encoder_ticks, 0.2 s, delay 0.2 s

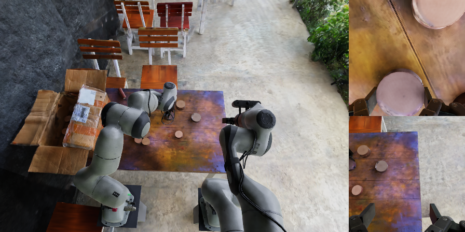R joints -6 -63 -6 -163 -1 126 -9, 350 -345 385, 46 -1 -89, 0 -100 1, 88. L joints -23 41 -2 -101 1 142 -92, 589 13 11, -1 1 -100, 91 -41 -1, 72. Camera -149 -35 1277, 50 1 -86, 4 -100 1
1982,1332,1981,198,2031,3482,1943,88,1783,2515,2022,895,2064,3663,1001,72

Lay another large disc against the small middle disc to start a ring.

1982,1332,1981,198,2031,3482,1943,88,1775,2484,2023,882,2061,3645,985,31
